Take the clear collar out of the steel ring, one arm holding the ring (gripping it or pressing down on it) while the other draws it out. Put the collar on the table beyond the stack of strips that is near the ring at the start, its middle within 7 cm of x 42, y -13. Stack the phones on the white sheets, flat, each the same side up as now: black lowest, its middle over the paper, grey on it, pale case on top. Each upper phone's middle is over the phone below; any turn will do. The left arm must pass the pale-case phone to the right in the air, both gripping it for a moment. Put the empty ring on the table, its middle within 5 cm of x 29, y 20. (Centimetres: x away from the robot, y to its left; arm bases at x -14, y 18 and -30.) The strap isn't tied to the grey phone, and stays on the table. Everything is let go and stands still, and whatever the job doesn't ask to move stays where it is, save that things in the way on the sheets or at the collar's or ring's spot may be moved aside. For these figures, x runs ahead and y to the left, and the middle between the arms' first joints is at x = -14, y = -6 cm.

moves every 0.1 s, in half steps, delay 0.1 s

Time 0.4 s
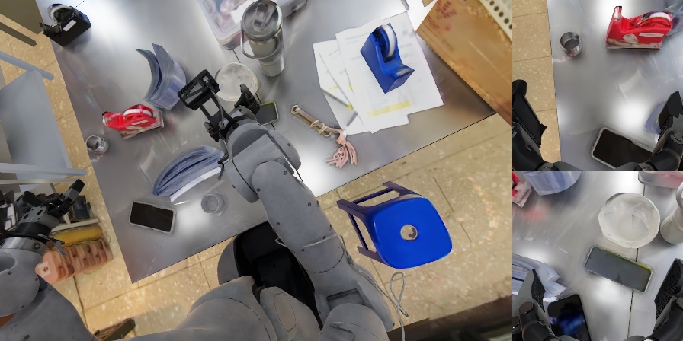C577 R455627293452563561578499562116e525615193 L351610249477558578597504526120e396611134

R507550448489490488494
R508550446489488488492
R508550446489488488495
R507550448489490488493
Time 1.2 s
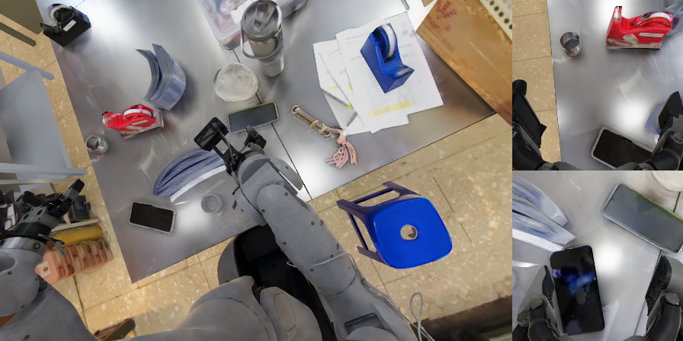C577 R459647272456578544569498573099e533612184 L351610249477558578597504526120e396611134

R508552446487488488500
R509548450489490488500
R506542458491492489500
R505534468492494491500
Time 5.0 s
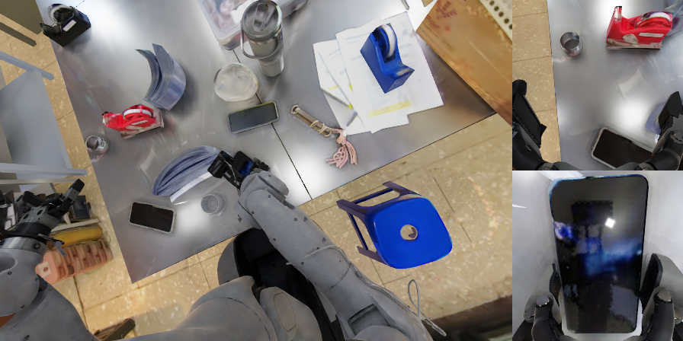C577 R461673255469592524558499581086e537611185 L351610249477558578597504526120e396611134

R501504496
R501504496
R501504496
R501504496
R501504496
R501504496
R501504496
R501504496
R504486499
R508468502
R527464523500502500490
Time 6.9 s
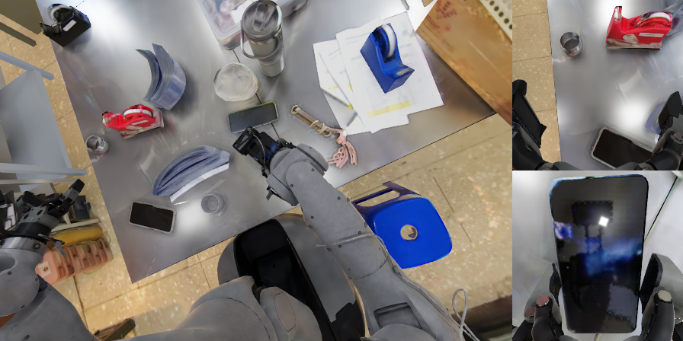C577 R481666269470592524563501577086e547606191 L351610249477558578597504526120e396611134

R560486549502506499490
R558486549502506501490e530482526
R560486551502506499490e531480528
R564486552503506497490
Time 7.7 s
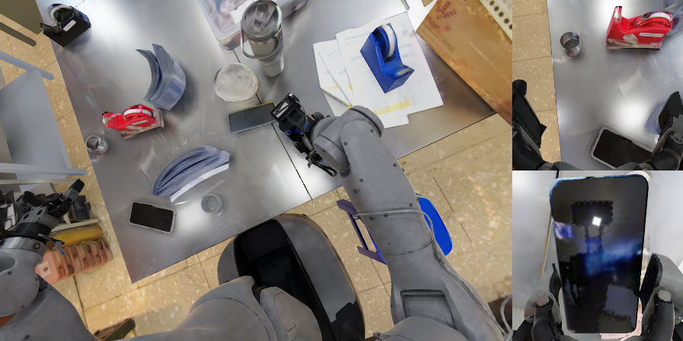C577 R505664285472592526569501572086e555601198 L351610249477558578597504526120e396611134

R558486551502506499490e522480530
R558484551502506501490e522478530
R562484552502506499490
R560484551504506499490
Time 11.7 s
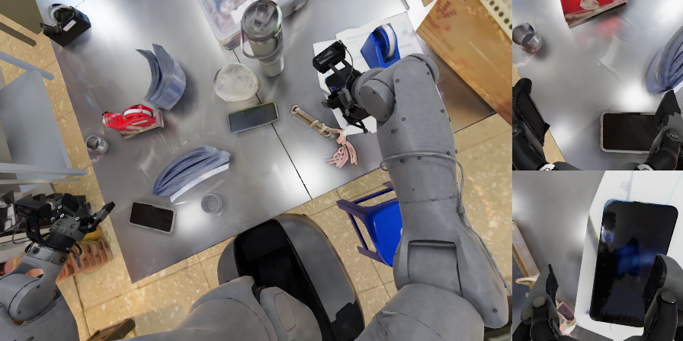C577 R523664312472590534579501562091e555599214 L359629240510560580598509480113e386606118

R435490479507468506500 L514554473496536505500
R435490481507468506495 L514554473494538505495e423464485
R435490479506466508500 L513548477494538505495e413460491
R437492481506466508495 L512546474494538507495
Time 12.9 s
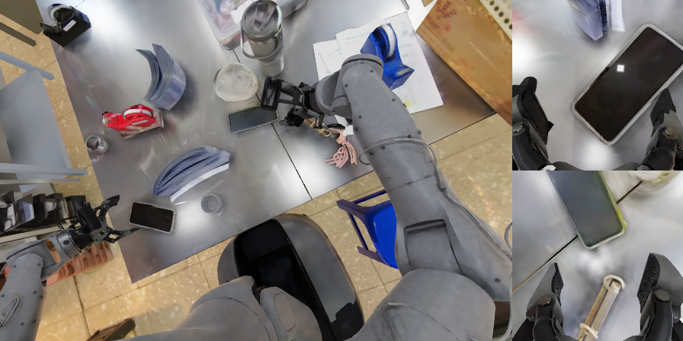C577 R487661301437577512515497599082e555595224 L370652228559567545550514414106e349586127

R462508495507468506500 L501518490496536505495
R488510498504480499500 L498512493496524505500
R487506500504484499500 L499508498499520504500
R480506498504482501500e493474538 L504510495499524504500e482478545
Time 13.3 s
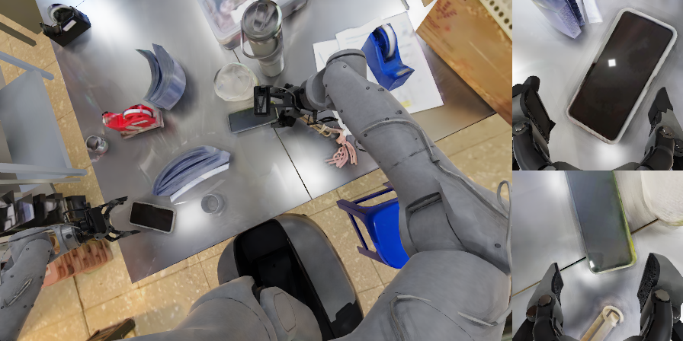C577 R480662300432573502496493600082e554589233 L371656226566569530529513405102e342580137

R482506499504482501500 L503510497497522503500e482474547
R493504502504490501500 L499506498497514503500
R491504502502492501500 L496506499499516504500
R489506497502490501500e493484523 L503506497499524504500
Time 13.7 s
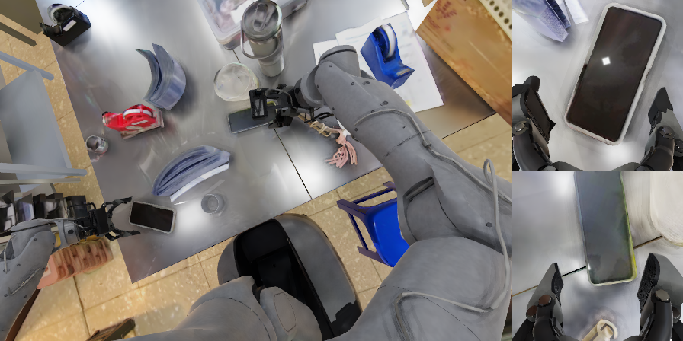C577 R477663300430572497486491599082e552586238 L372657225568570520516512402102e340577145

R486504498501488502500e491482524 L502504499499526504500
R493504502504490501500 L502504499499530504500e494476561
R493504502504492501500 L499504498498536506500e497472572
R492502500 L497504497498534508500
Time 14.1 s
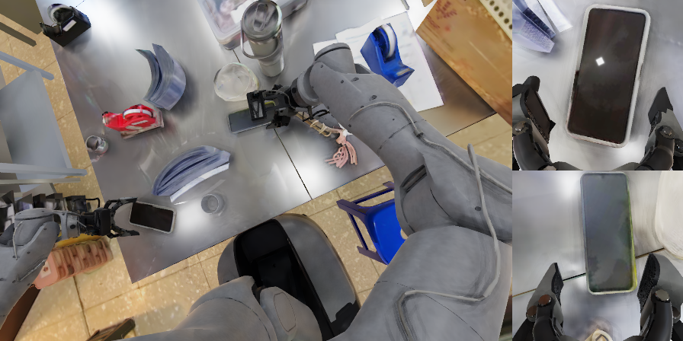C577 R474664299429571493479489597082e551583242 L373658223570572505495512401102e340575154

Re500482515 L498502501498526506500
Re502482513 L498502499498514501500
R508504500
R503502503
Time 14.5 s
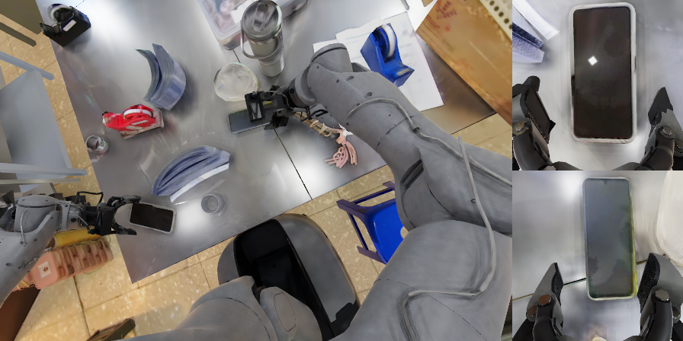C577 R473664299429570492478489597082e550582244 L373658223568573494480510403102e340572163

R502502501
hold
hold
R498516506501500498495
R494526513501498498495
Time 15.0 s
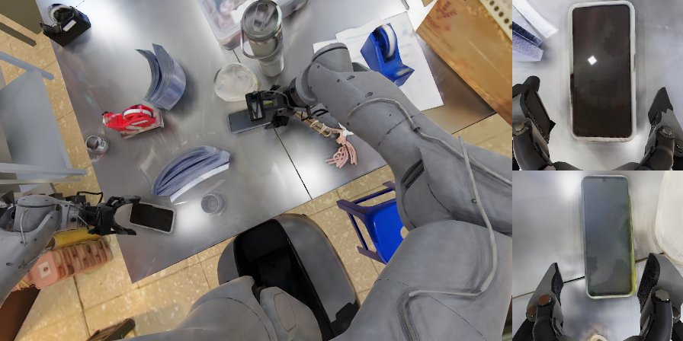C577 R474664300429571492478488597081e550582244 L373659223568573494480510403102e341572163

R491520510
R486516504
R487516502e484492518
R487514500e486488519
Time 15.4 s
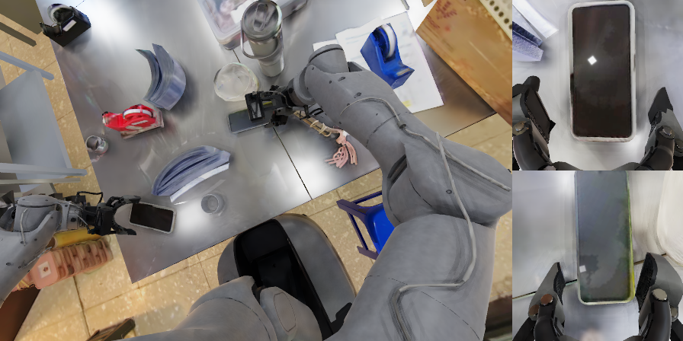C577 R472668301430571492477488597078e546584246 L373659223568573494480510403102e341572163

R494510500
R492512498
R489512497
R489510497
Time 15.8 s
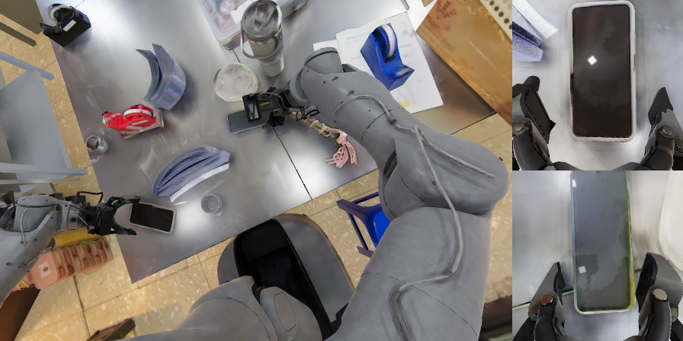C577 R470670301430571492477488597078e544583248 L373659223568573494480510403102e341572163

R490508497e492492512
R494506498500500500492e494488513
R501506498501498498492
R504504501501500498490
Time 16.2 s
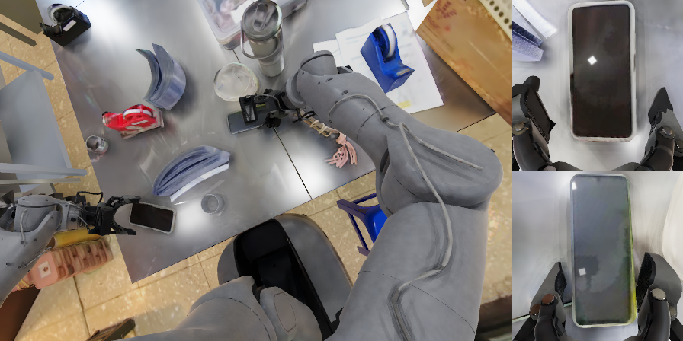C577 R467671301429570492477488597074e543582249 L373659223568573494480510403102e341572163

R504504499501500498494
R504506499499500498480
R504506499499500498481
R504504499501500498481e497488510
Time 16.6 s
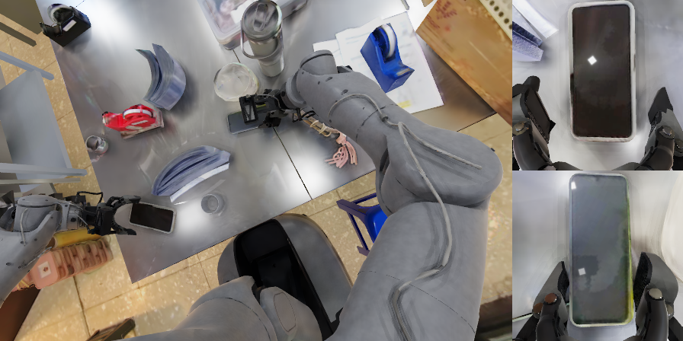C577 R467671301429570492477488597070e542582250 L373659223568573494480510403102e341572163

R504506499e500488508
R505506497
R505506497
R505504497
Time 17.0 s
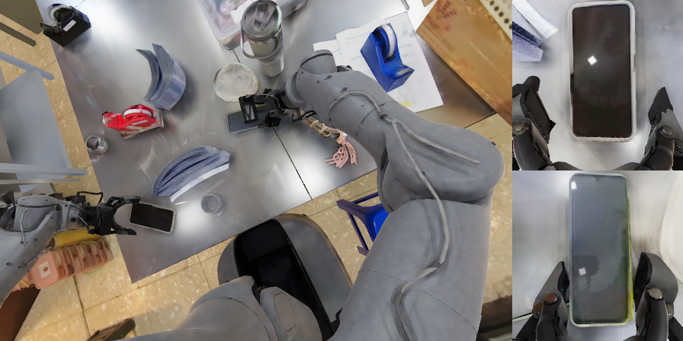C577 R467671301429570492477488597070e542580251 L373659223568573494480510403102e341572163

R505504497
R505504497
R505504497
R510494495 L509510497
R513484491 L520520496
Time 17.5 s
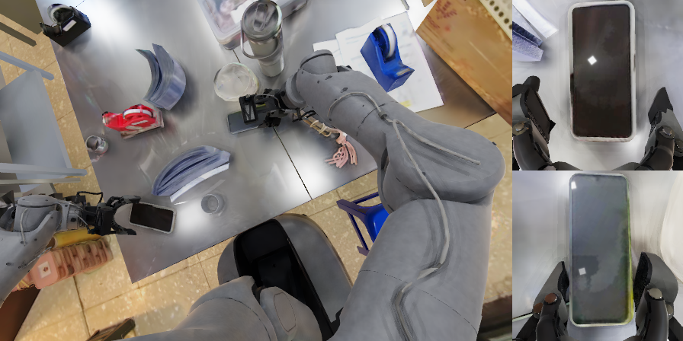C577 R468671301430571492477488597069e543580250 L373659223568573494480510403102e341573163

R526466483 L525526495
R532450478499502504490 L520524496
R547450489501516504490 L511522497
R558460501501526502490 L504520499
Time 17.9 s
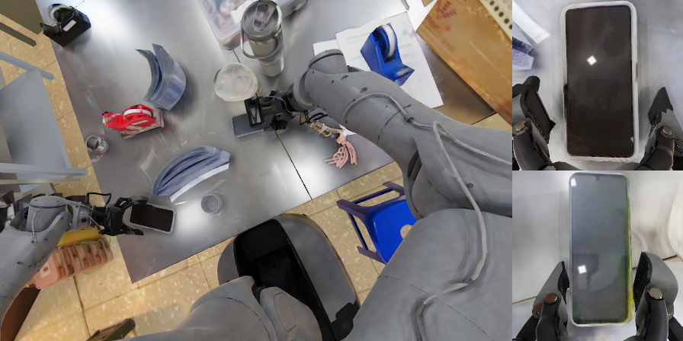C577 R474666297430571493479489597069e551575247 L376664222567574493479510403102e342575164

R565472505500532500490e559448470 L502514501e502496513
R564476511499538502490 L502512499e501494511
R564480511499538502490 L498508499499500502491
R564482509500538500490 L500504500500500500491
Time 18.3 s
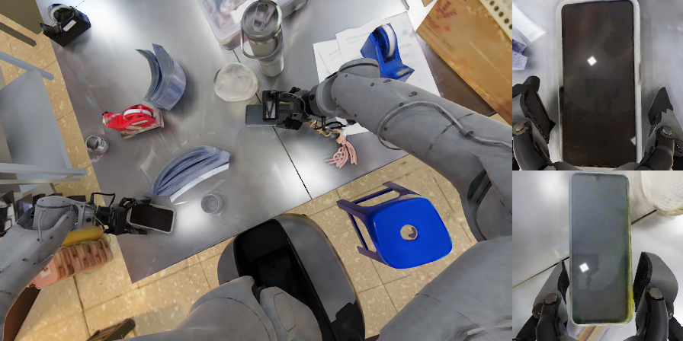C577 R486661299430571511503488599069e563566241 L377666222568573494480510403100e343575166

R564486509500536500490 L501502498500500500488
R565488507499536502490 L499504496499500502492
R568492510499538502490 L499504496499500502471
R568496510500538500490 L500506494498500499474
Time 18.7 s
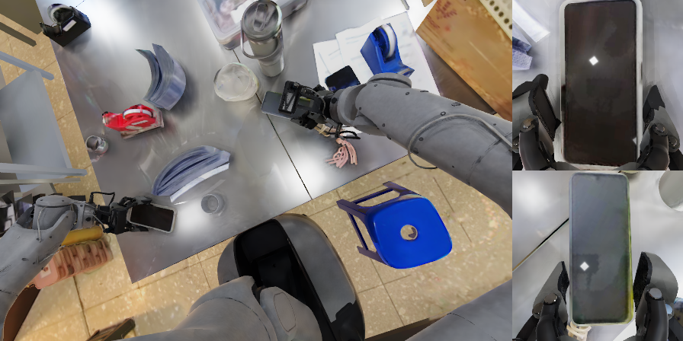C577 R498659302436571529530488595069e569558236 L377666223568573494480511403088e343575166

R567498512500538500490 L500506494498500499476e498492508
R568502510499538502490 L498506493498500501476e496490507
R567506512499538502490 L498506493497502503476
R569510512500538500490 L498506493
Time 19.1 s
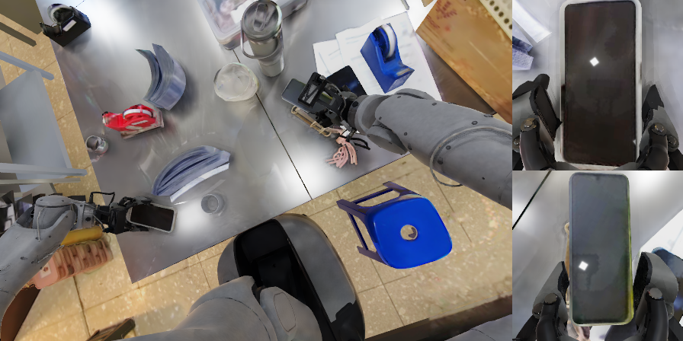C577 R512659305446571546554488583069e572553232 L377666223568573494480511403087e343574167

R567510512502538501490 L498506493
R567512512501536502490 L500506494
R562512510499534502490 L500506494
R555510512500530500490 L498506493
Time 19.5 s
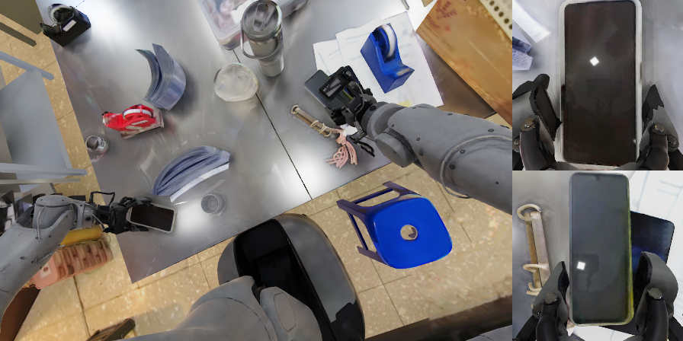C577 R525662308459571558574488566069e573551231 L377666223568573494480511403087e343574167

R543506511500522500490 L498506493
R533508508502518501490 L500506494
R529510509502516501490 L500506494e496490505
R522512504500512500490 L498506493e496488507
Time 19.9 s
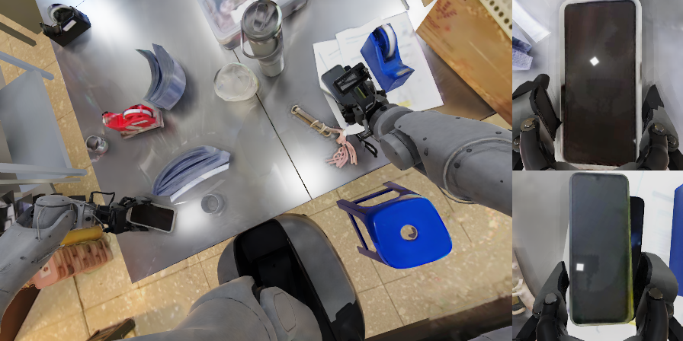C577 R533664310469571564583488554069e573551231 L377666223568573494480511403087e343574167

R513506504502508501490 L498506493
R507506504502506501490 L498506493
R505510504 L500506494
R505512504 L500506494
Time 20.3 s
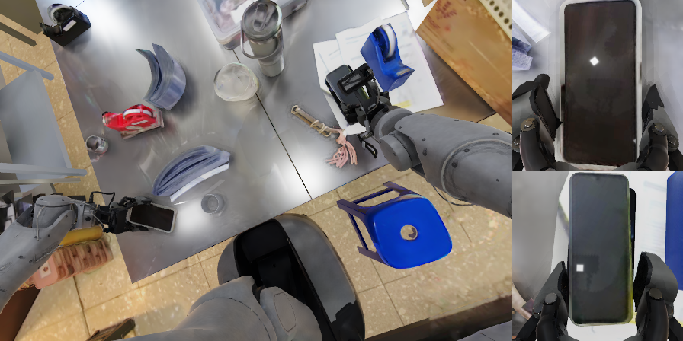C577 R535666310472571565585487551069e573553231 L377666223568573494480511403087e342572168

R505508504 L500506494
R501508502 L498506493
R499508502501504502490 L498506493
R500506500 L500506494
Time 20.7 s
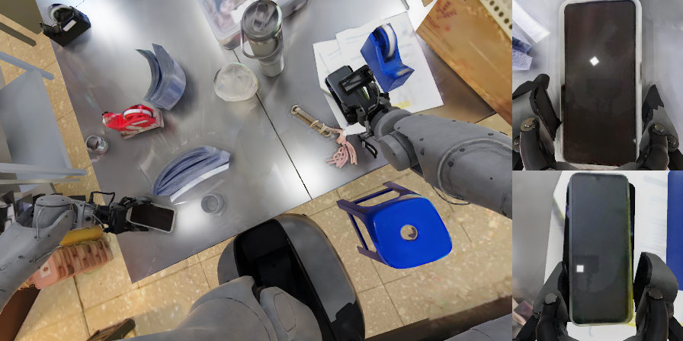C577 R536668310472571565586488550069e572554232 L377666223568573494480511403087e342572168

L500506494
R503498503 L500506494
R501498502 L498506493
L498506493
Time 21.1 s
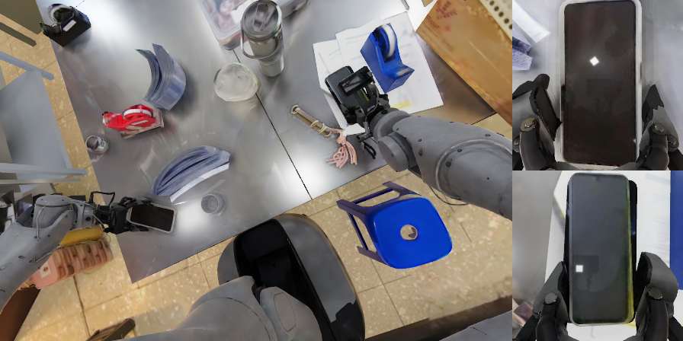C577 R536669310472571565586488550069e572555232 L377666223568573494480511403087e342572168

L500506494
L500506494
L500506494
R499498502500500500514 L500490492
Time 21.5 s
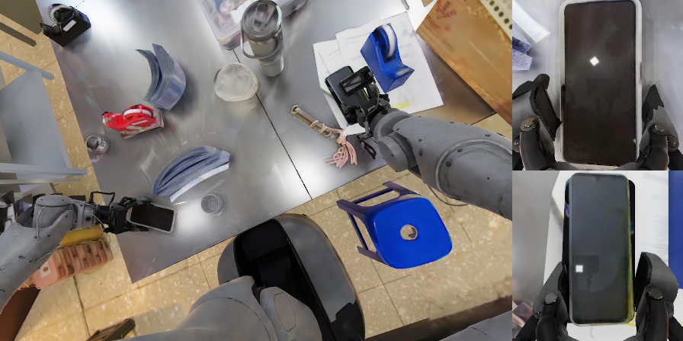C577 R536669310473570566586488549069e572555232 L377666223568573494480511403087e342572168

R499498502500500500511 L501472490499498502490
R496482499500498500509 L518456489500494500490
R493464494 L535446496503490497490
R478456483500490500500 L554452493503486497490
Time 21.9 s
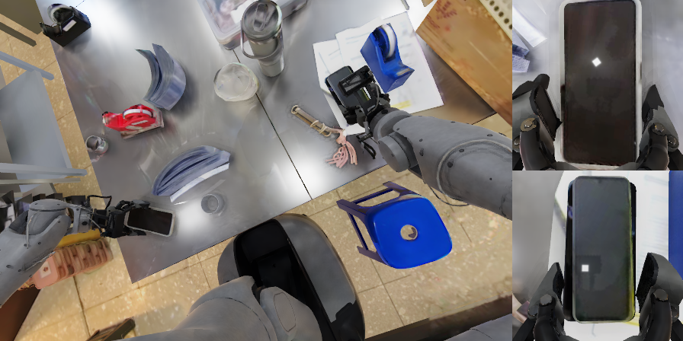C577 R535667310472570565586488549079e573553231 L378661220567574495482509402087e339569162

R463458470502480501500 L564462488501484498490
R453466461501476502508 L571464486501484496490e483480457
R454470459499476502508 L570464488504484495490e485476466
R452474457500476500509 L564466490501486498490
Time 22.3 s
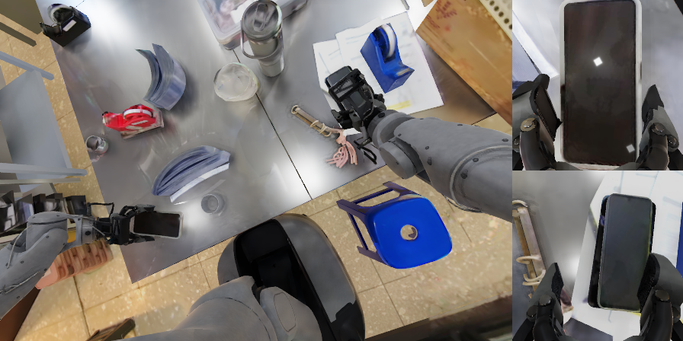C577 R527659304463569562579488561084e574547229 L391655218567574504494510401087e336567153

R452474457500478500505 L566468495501486498490
R451474456499478502507 L571466507501488496490
R450472458499476502505 L570466510501490498490
R450474458499476502507 L566468524502492499490e501496519
